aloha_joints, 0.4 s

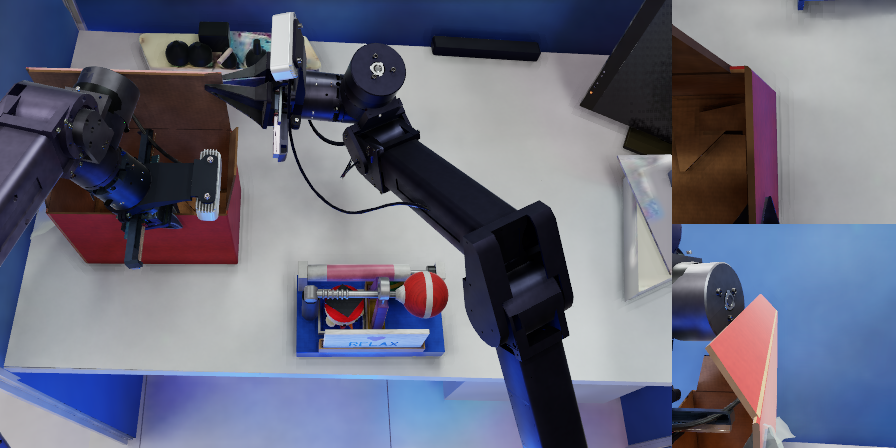R joints 27 140 109 47 -63 12, 469 105 258, -2 99 14, 100 1 3, 3. L joints -14 106 94 -71 21 75, 350 161 144, 1 -39 -92, -100 -1 -1, 2. Camera 6 4 868, 43 -5 -90, -1 -100 5
[-0.247, 1.857, 1.648, -1.246, 0.362, 1.314, 0.03, 0.478, 2.444, 1.903, 0.823, -1.101, 0.212, 0.03]

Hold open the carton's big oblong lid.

[-0.247, 1.855, 1.645, -1.244, 0.361, 1.301, 0.00, 0.470, 2.480, 1.976, 0.772, -1.093, 0.338, 0.00]
